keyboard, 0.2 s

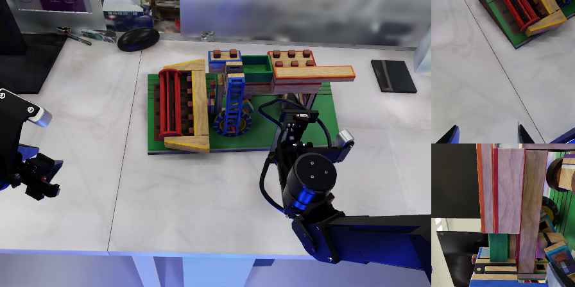R 157 533 443, -2 -1 100, 0 100 1, 87. L -235 498 310, 32 71 63, 89 1 -46, 44. Camera 700, 4 82 57, 100 -5 0

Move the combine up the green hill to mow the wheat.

R> r2 s6
